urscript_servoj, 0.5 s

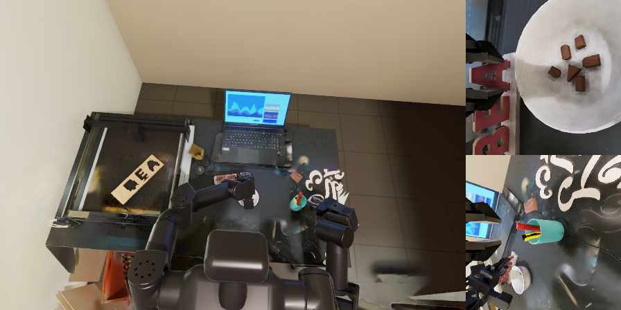R joints 13 -25 -17 -131 -158 -61 -74, 377 -340 206, 51 42 -75, -62 78 2, 26. L joints -55 3 -91 -56 -66 -4 -61, 522 -25 49, 50 10 -86, -20 98 -1, 39. Camera 55 17 1363, 41 1 -91, 8 -100 2
servoj([0.2317, -0.4430, -0.2976, -2.2848, -2.7532, -1.0718, -1.2994]) # right
rq_move(192) # right
servoj([-0.9587, 0.0521, -1.5969, -0.9830, -1.1480, -0.0662, -1.0593]) # left
rq_move(161) # left

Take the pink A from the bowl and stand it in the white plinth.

rq_move(193) # right
servoj([-0.9590, 0.0914, -1.5922, -1.0209, -1.1433, -0.0751, -1.0621]) # left
rq_move(255) # left
